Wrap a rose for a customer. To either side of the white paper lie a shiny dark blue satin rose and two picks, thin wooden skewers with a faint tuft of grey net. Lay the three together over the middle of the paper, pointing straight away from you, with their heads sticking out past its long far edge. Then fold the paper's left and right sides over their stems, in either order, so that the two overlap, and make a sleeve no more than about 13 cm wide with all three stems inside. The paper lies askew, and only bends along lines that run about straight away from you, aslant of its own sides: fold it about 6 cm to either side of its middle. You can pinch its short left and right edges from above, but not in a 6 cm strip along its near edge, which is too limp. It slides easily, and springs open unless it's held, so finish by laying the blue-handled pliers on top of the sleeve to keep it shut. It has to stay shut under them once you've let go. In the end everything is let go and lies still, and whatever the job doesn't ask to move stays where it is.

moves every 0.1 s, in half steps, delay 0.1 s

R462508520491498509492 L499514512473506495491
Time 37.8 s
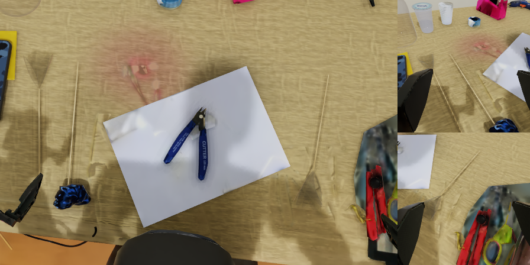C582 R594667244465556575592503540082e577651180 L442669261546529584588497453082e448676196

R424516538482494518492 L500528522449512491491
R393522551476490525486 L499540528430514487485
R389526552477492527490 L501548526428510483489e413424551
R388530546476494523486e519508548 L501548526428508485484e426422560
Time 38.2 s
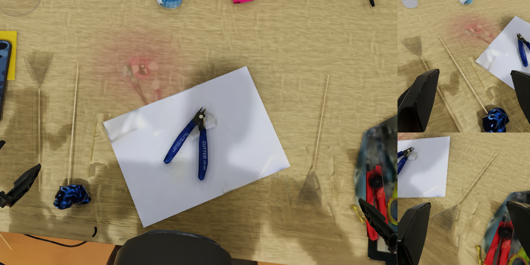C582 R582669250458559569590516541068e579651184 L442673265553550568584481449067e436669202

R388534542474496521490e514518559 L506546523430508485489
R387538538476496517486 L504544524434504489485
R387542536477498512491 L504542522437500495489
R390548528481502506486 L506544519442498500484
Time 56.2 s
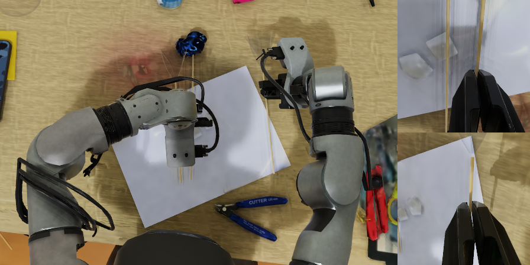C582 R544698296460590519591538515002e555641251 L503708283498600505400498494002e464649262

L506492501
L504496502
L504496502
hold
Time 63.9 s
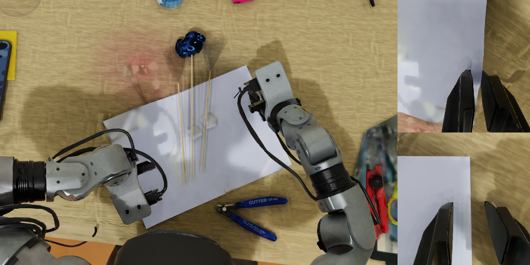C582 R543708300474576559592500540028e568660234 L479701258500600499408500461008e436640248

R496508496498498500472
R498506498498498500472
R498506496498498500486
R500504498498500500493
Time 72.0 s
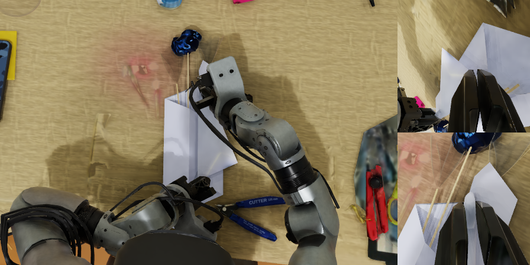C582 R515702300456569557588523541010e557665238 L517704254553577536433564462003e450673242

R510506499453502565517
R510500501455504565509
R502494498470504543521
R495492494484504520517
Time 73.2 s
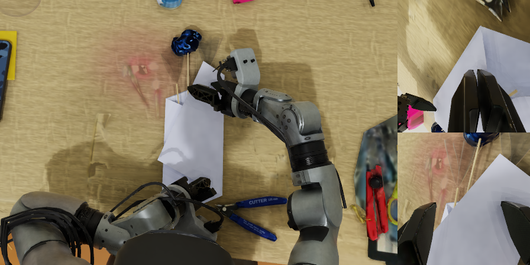C582 R514701299431560540572564527060e557660242 L518705254553577535432563462003e450673240

hold
hold
hold
hold
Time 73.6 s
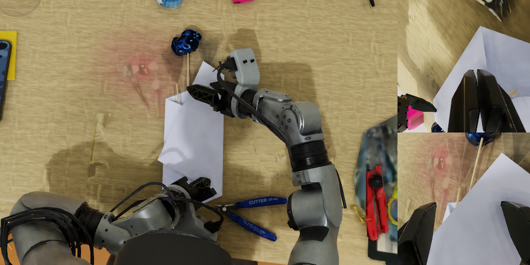C582 R514700299431560540571565527060e557660242 L518705254553577535432563462003e450673240

hold
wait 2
R500484502500500500495
R500468500500500500495
R507452493500500500488
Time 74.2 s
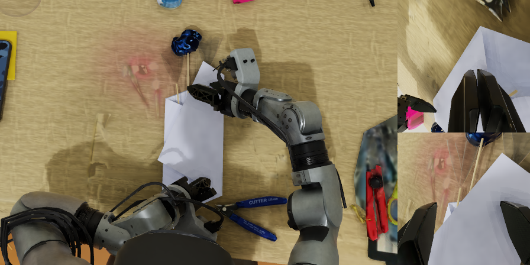C582 R514699299431560540571565526057e557660242 L518705254553577535432563462003e450673240

R517446486502500500491
R534464460517476488492
R548486437530452477500
R560502415539436470494
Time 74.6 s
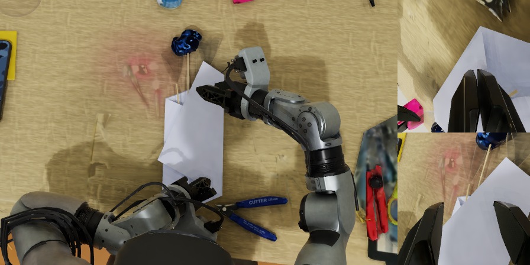C582 R518692295430560538571561535045e563658239 L518705254553577535432563462003e450673240

R558506403541430472495
R556506398542428476493
R547504396542426478500
R540506397541426484495
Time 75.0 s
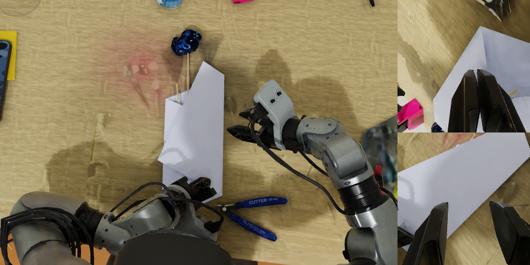C582 R531693278428565524558537573037e577653227 L518705254553577535432563462003e450673240

R536508398539426486500
R527510397535426492500
R525510397534426494500
R521512395532426499500
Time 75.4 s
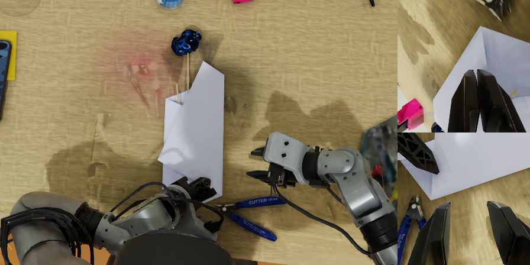C582 R537695259425566506523517596033e584649215 L518705254553577535432563462003e450673240

R521514393532426501500e505502449
R515510432522452502500e501506468
R513504474512478499500
R512502497504494496500
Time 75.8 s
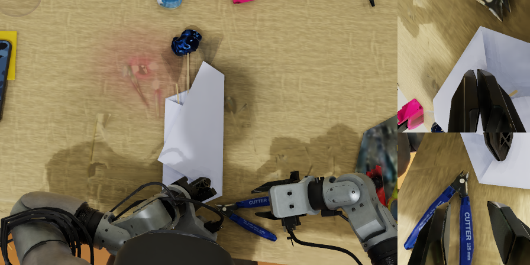C582 R539697244424564489487501599033e585648207 L518705254553577535432563462003e450673240

R512506497
R512506497
R512506497
R508504497
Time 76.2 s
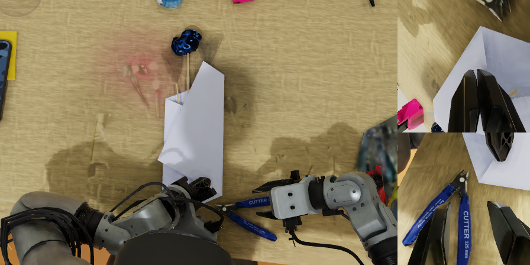C582 R540697244425565488485500599033e585648207 L518705254553577535432563462003e450673240

R506504497
hold
hold
hold
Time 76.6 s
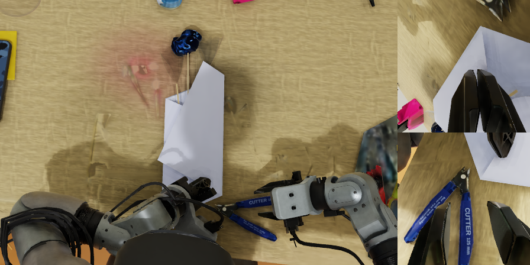C582 R540697244426566488485501599033e585648207 L518705254553577535432563462003e450673240

hold
R506526499500502500500
R512552497500504500500
R510562495
R505558493
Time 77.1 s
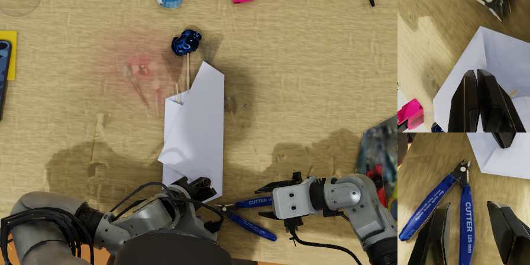C582 R542702244425566490487500599033e584651207 L518705254553577535432563462003e450673240

R495542494
R490530497
R486516499
R486508499
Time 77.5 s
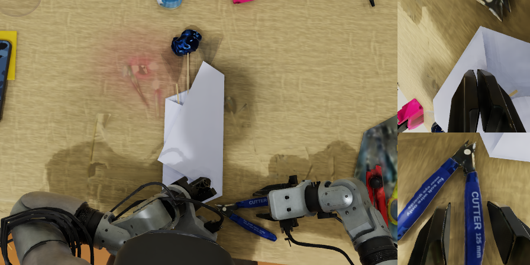C582 R541709243426566490487501599033e582656207 L518705254553577535432563462003e450673240

R490504499500500502468
R490500499500498502468
R492500499500498502482
R492500499500498502484
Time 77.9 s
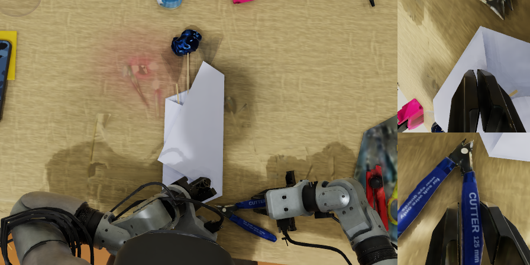C582 R541710243426566490488501599017e582656207 L518705254553577535432563462003e450673240

R492500499500498502484
R494500499500498502484
R496500498
hold
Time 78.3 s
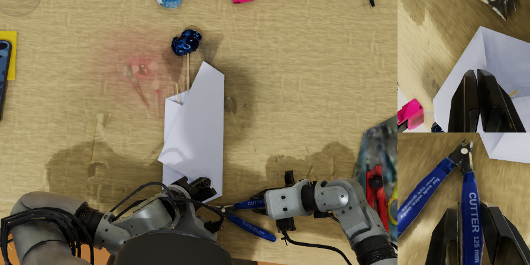C582 R540710243426566490487500599017e581656207 L518705254553577535432563462003e450673240

hold
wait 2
R502486502
R506472501
R520450514
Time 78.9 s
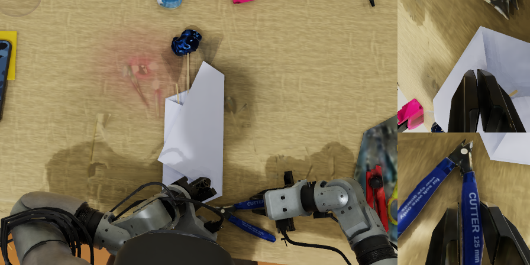C582 R540709243426566489486500599017e582656208 L518705254553577535432563462003e450673240

R533440527
R522448560499520492490
R505458588496538484490
R494468597496550482490
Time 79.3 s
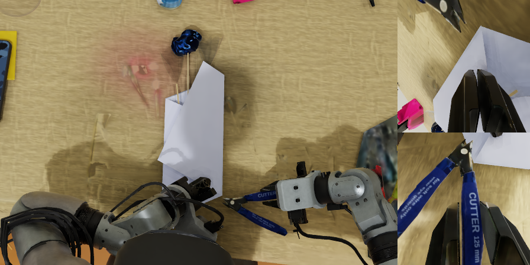C582 R544701249427568492491501600017e584651210 L518705254553577535432563462003e450673240

R492474595496554482490
R491478587496556484490
R487480584499554486490
R481484570499554488490
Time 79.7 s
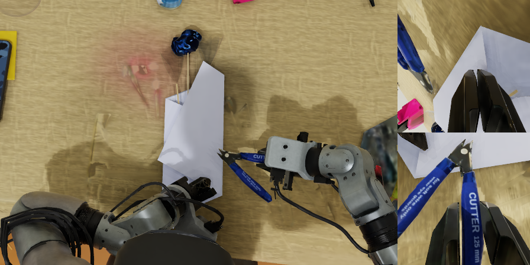C582 R541696266435575513522502598017e583650217 L518705254553577535432563462003e450673240

R477486567503554490490
R472488555505554493490
R469488550510552495490
R464488540512550497490
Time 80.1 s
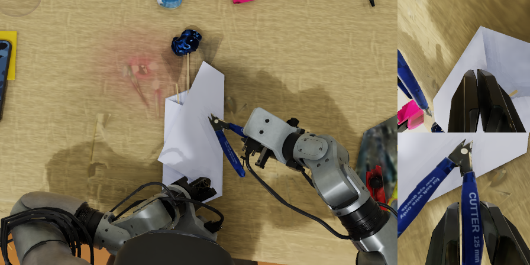C582 R534695276445577532551500586017e578655224 L518705254553577535432563462003e450673240

R459488534514550497490
R455490527516548498490e416578519
R456494519518548498490
R459498516522548498490
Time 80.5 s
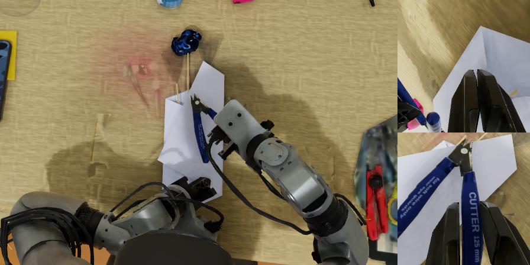C582 R521695280456573553575497566017e564668227 L518705254553577535432563462003e450673240

R459498514524548499490
R475508507518532498490
R490518499510514495490
R500522500507502493490
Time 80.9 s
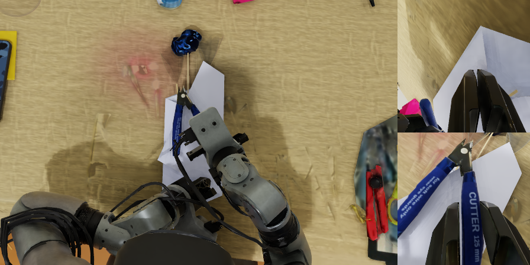C582 R515697281469568566587492549017e550677223 L518705254553577535432563462003e450673240

R494524499
R494522499
R494520501e519496494
R494512501e518496498
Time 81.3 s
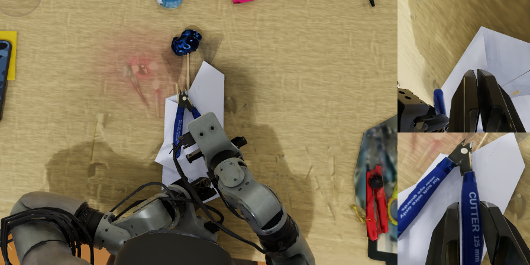C582 R515701281470568567587490548017e552678221 L518705254553577535433564462003e450673240

R492508499
R494504499
R494502497
R496502496
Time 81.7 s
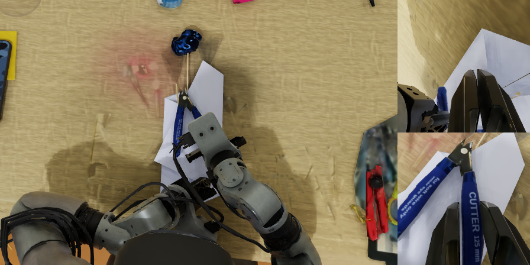C582 R515703281470567568587490548017e554677221 L518705254553577535432563462003e450673240

R496502496
R496502496
R496502496
R498502498
hold
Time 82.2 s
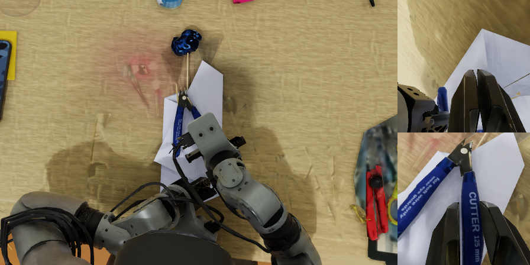C582 R515703281470567568587490548017e554677221 L518705254553577535432563462003e450673240

hold
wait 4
R500498498500500500514
R500498498500500500512
R502470500500502500509
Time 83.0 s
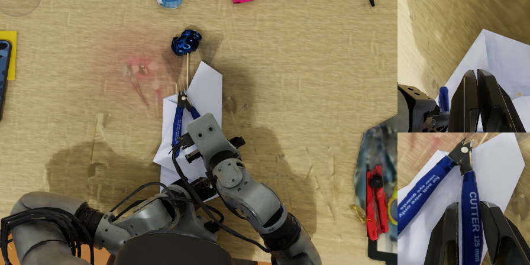C582 R514703281470567568587490549023e553677221 L518705254553577535432563462003e450673240

R502444500
R526434497502504504500 L500472500
R552440495503504506500 L500442500
R581454487503506510500 L479430506
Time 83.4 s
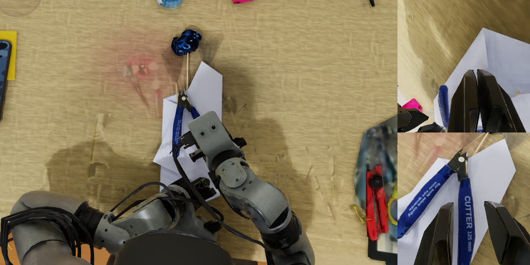C582 R517696280470568567587491548028e553677223 L517704254552578534431562462003e449673241

R593462482501506512500 L455438513
R597462482504506516500 L422458520
R595458484506506515500e596450436 L412470519e392460393
R597458486508506515500e591436426 L404472524501506494500
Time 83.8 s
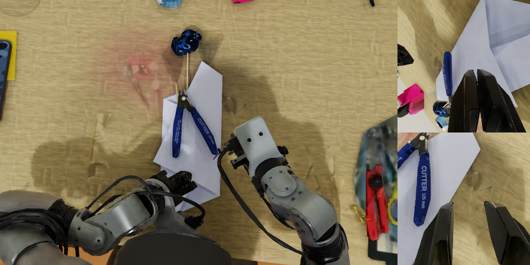C582 R535692276470569566589495545028e566672217 L506696256549580535432560459003e440664239

R591456488508506517500 L409454538509508491500
R559464502510506515500 L409454538509508491500
R528470513511506509500 L415462531503504486500e531238525
R510480515510504503500 L453468529503500488500e548322535
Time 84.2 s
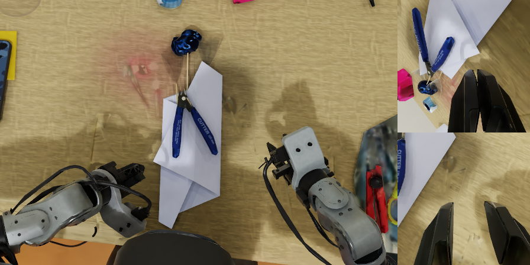C582 R548688272467567567590502543028e578663205 L485694260549581533429559461003e425640226

R511488509506504499500 L493472525504494483500
R511490509506504499500 L513486511500494484500
R511490509504504498500 L499498506
R509494507 L497500506
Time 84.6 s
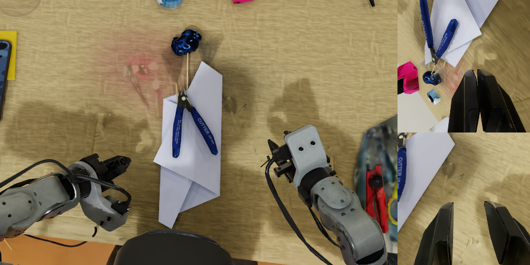C582 R548687273466565568590502543028e578663205 L482690263554577534433564463003e431620230

R504496504 L497500506
R502498500 L496500504
hold
hold
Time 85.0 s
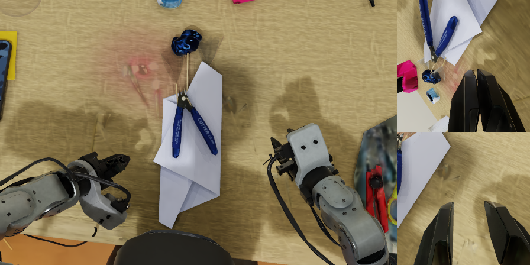C582 R549686274468565569591501542028e578663206 L481690263553577535433564462003e431620230

hold
hold
hold
hold
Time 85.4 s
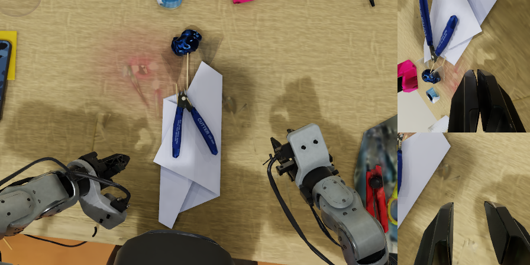C582 R549686273468565569591501542028e578663206 L481690264553577535433564462003e431620230

hold
hold
hold
hold
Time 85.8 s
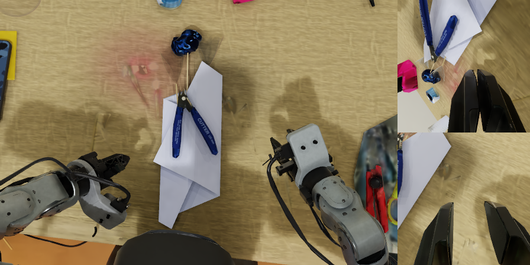C582 R549686273468565569591501542028e578663206 L481690263553577535433563462003e431620230

hold
hold
hold
hold
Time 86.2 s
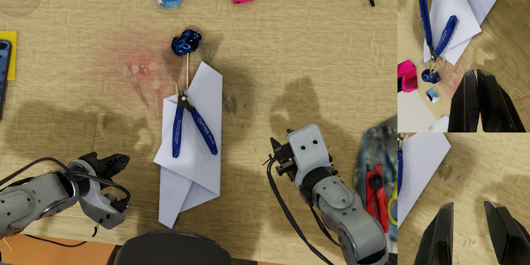C582 R549686273468565569591501542028e578663206 L481690263553577535433563462003e431620230

done
